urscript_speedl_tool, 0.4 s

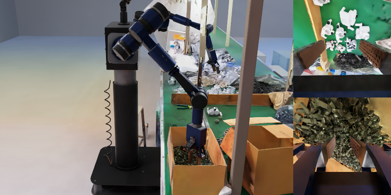R 216 765 1240, 0 100 0, -65 -1 76, 37. L 534 644 2322, 32 95 -3, -14 8 99, 74. Base. Camera 860, 0 34 94, 100 0 0

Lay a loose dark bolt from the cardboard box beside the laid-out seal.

speedl(in_tool([0.012, -0.013, 0.004, 0.02, 0.01, 0.02]), a=5) # right
rq_move(134) # right
speedl(in_tool([0.000, 0.000, 0.000, 0.00, 0.00, 0.00]), a=5) # left
rq_move(0) # left
set_base([0.000, 0.000, 0.000])
